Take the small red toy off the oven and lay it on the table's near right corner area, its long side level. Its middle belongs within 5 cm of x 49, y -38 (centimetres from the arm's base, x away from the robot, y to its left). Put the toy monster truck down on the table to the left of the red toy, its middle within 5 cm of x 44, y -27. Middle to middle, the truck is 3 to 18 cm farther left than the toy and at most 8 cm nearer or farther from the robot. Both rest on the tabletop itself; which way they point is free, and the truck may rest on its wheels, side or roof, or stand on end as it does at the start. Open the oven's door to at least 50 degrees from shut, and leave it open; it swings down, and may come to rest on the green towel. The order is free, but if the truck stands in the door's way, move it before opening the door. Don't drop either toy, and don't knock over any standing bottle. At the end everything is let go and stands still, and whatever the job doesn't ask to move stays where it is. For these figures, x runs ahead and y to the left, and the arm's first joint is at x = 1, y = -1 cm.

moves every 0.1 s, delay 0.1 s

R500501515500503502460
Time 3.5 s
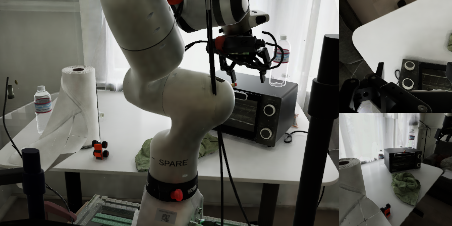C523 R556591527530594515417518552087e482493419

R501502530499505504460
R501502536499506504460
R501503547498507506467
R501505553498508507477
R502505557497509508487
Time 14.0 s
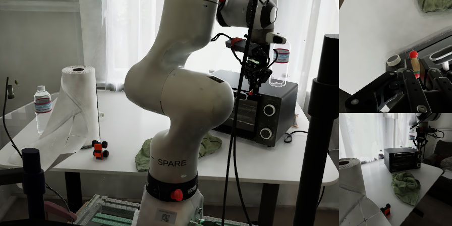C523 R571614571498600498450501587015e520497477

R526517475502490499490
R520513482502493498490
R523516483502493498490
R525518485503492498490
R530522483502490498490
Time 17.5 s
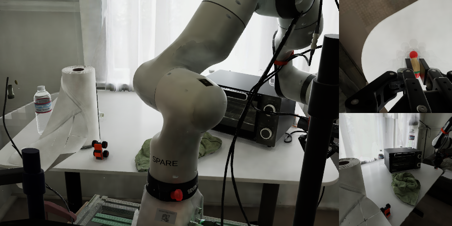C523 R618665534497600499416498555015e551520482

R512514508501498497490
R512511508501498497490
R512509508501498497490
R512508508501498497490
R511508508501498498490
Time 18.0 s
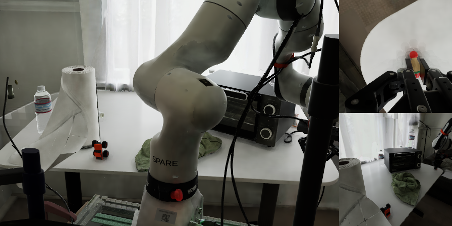C523 R618667534498600500416498554015e552522482

R509508507
R506507506
R504506505
R502505504
R501505503
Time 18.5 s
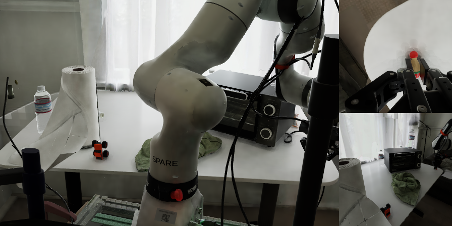C523 R621668535499600500416499554015e553523483

R501505503
R501505503
R501505503
R501505503
R501505503
R501505503
R500505503
R500505502
R499505502
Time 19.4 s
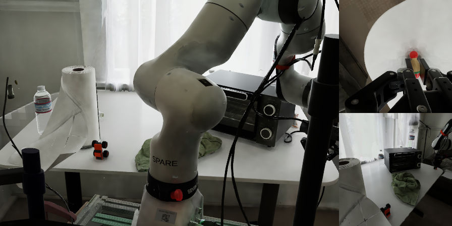C523 R621668536499600500415499553015e553523483

R499505502
R499505502
R499505501
R499505501
R499505501
R499505501
R499505501
R499507501
R499509501
R499508501500501500521
R498508501500501500521
R498508501500501500521
R500500500500500500513
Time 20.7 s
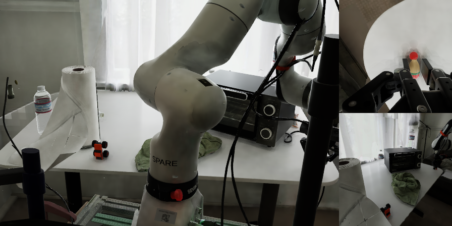C523 R621669536499600500415499553028e554524483

R500500500
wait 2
R498482500
R495465501
R478451502500499500540
R460440502500498500540
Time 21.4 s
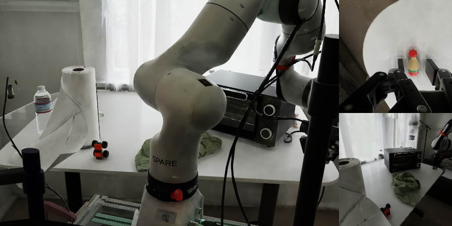C523 R622667537500600501415499552037e553523482

R444444499499497501540
R436453495498498501534
R433462492497499501525
R448473488497500501515
R450476488498500501506
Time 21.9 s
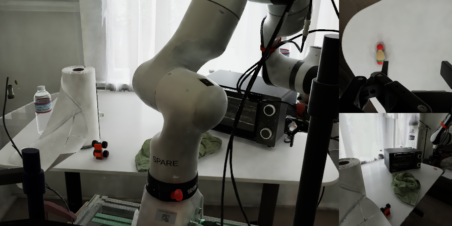C523 R607654541499600502412498548079e544512480

R451476489498500500500
R447476491499500500500
R456478492
R454478493499500499500
R453479493500500498500
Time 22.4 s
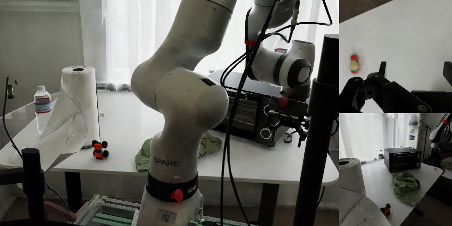C523 R593650542498600501411498546081e536505478

R447479494500500498500
R457481493
R455481492500500498500
R454482492
R449483492499500498500
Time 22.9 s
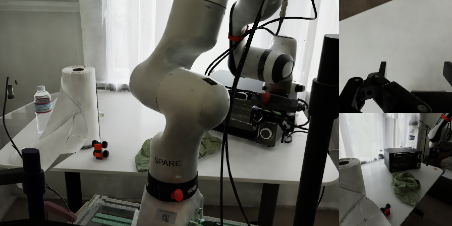C523 R579647543498600501410498543081e529501476

R458485491
R456485492500500498500
R455486492500500498500
R450487492
R460487491
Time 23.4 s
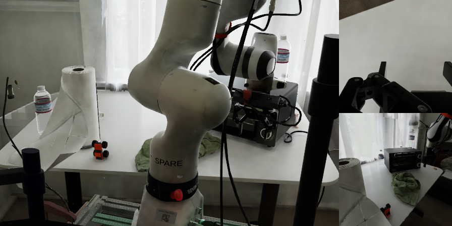C523 R564645545498600500409498541081e523497474

R458487491500500499500
R457488491
R451489491500500498500
R460489491
R458489491501500498500
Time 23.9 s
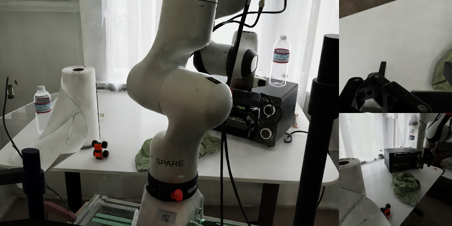C523 R549644546498600500408498538081e518495473

R458489491
R453489491500500498500
R462490490
R461490490
R460490490500501499500
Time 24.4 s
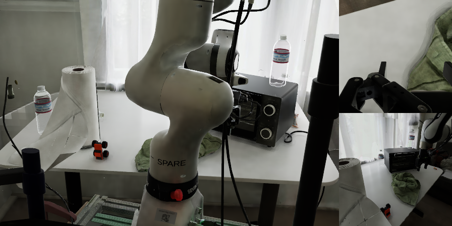C523 R535643548498600500406498535081e512494472

R454490491500500499500
R464491490
R462491490
R460491490501502499500
R454491491501501499500
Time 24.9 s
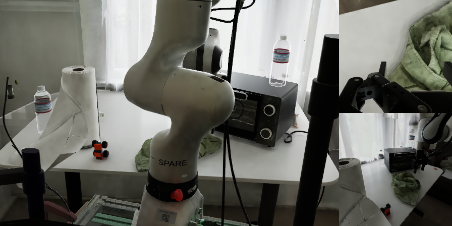C523 R521643549498600499405498532081e508493471

R464491490
R463491490
R462491490500502499500
R456492491500501499500
R465492490
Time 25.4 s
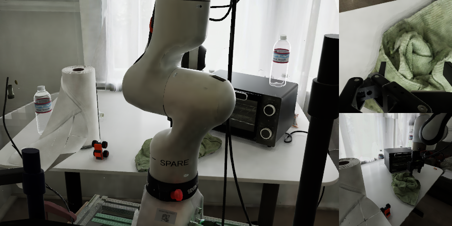C523 R506642551498600500404498530081e505492471

R465492490
R464492490500502498500
R459492491500501498500
R468493491
R467493492
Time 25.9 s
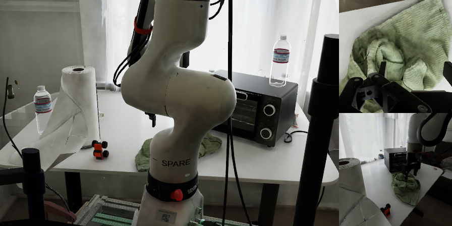C523 R490641551498600500404498528081e501492471

R467493494500501498500
R461493496500500498500
R470494496
R468495496
R466497496498500498500
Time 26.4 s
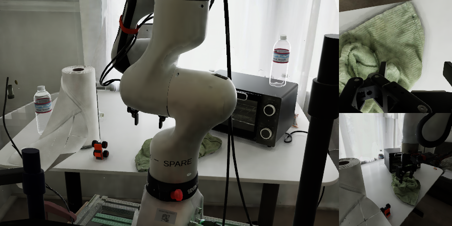C523 R476639552498600502403497525081e498492471

R460498496497500498500
R469499495497500498500
R468500495497501498500
R467502496497501498500
R461502497497500498500
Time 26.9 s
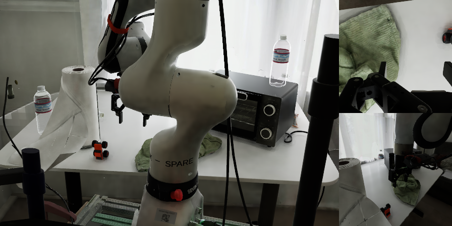C523 R462638553498600503403497523081e496493474

R470502496497501498500
R468505496497500498500
R469507496497500498500
R467509496497500497500
R470509496497501497500
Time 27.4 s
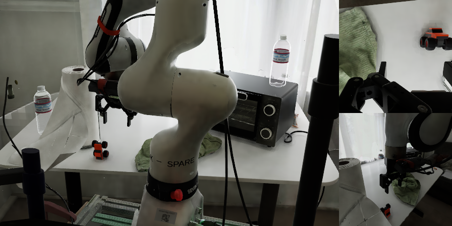C523 R449639555497600503402497520081e495495479

R475510496497501497500
R482510497497501497500
R489509497497501497500
R493508497498501497500
R496507497498501496500
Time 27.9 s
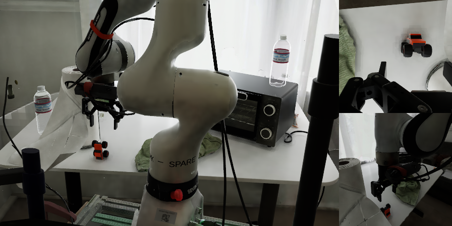C523 R438642555496600501402496519081e493499486

R497506496498501496500
R497506496498501496500
R498505496499501496500
R499505496499501496500
R502504495499501496500
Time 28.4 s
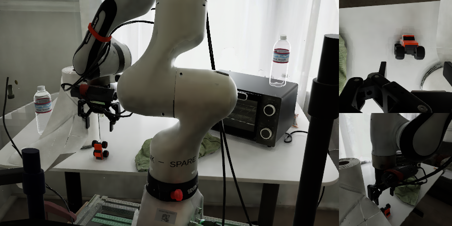C523 R434644556496600501402496518081e493501489

R504502495499502496500
R506501495499502496500
R506500495499502496500
R506500495499502496500
R506500495499502496500
R507500495499502496500
R507500495499502496500
R507500495499502496500
R507500495499502496500
R507500495499501496500
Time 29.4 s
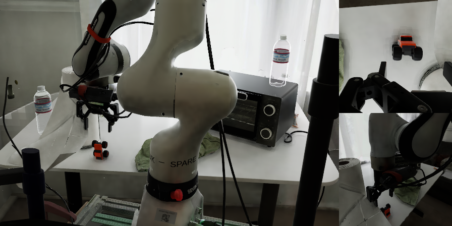C523 R433645556496600501402496518081e492502490

R506499495499501496500
R504498496
R504498497
R504497498
R504498498
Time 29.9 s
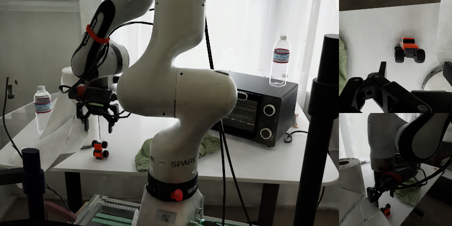C523 R434646555498600500402498519081e491502490

R504497498
R504498498
R504498498
R504498498
R504497498
R504497498
R503497498
R503497498
R504496498502492500483
R505496497504484500483
